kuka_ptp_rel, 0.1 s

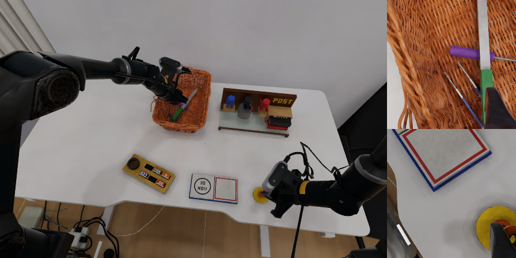R joints -7 120 -15 -50 -37 -20, 208 -234 69, 25 42 -87, 86 -51 0, 19. L joints -23 133 -91 -1 20 0, 500 84 119, 45 -21 -87, -42 -91 0, 25. Camera -1 -35 681, 55 6 -83, 10 -99 0

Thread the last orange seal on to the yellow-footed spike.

R: PTP_REL {A1 -0.06, A2 0.13, A3 0.18, A4 0.26, A5 -0.19, A6 -0.39}
R: GRIP(12.2)
L: GRIP(25.2)
